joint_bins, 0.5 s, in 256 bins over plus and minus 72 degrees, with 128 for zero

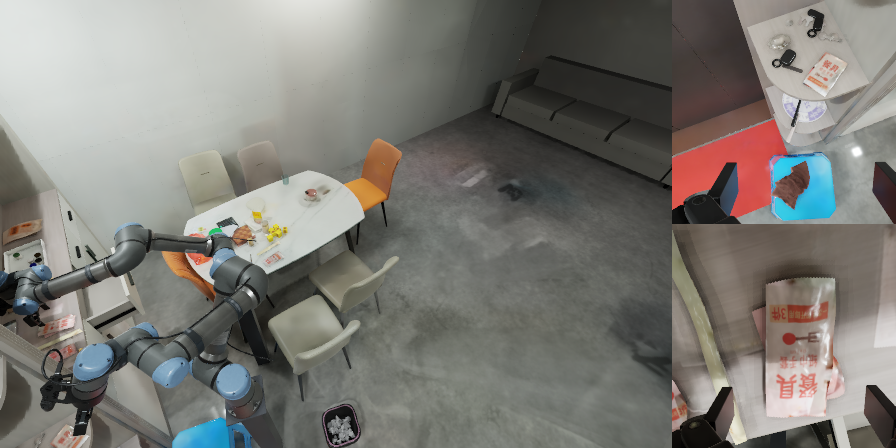R joints -80 -146 -39 -85 90 4, 850 -289 101, 0 0 -100, 9 -100 0, 87. L joints -45 -54 -109 -84 70 41, 378 363 426, 50 1 -87, -2 -100 -2, 88. Camera -242 836 1470, -21 -68 -70, -96 29 0

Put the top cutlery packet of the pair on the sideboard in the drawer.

127 123 120 142 128 129 254 128 128 128 128 128 128 255
